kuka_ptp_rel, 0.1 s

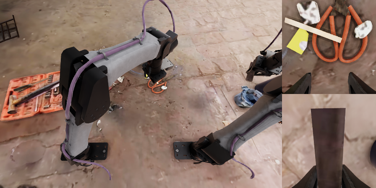R joints -44 139 128 -68 0 -14, 374 -607 81, 14 -13 -98, -50 -87 4, 28. L joints -43 130 114 -68 0 14, 342 -68 86, 8 -7 -99, -84 -54 -3, 44. Camera 60 -1 554, 38 0 -92, -1 -100 0

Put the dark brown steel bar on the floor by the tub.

R: PTP_REL {A1 0.04, A2 0.03, A3 -0.89, A4 0.75, A5 0.07, A6 0.10}
R: GRIP(0.0)
L: PTP_REL {A1 -0.22, A2 0.59, A3 0.85, A4 -0.25, A5 0.06, A6 -0.17}
L: GRIP(44.9)
